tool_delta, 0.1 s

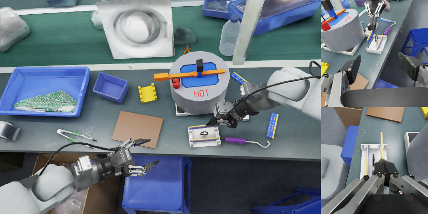R 77 770 303, -64 77 -2, -5 -1 100, 3. L -110 698 195, 77 50 40, 41 9 -91, 69. Camera 850, -11 89 45, 99 12 0

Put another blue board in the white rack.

R493500505500500500497 L500500500500500500501
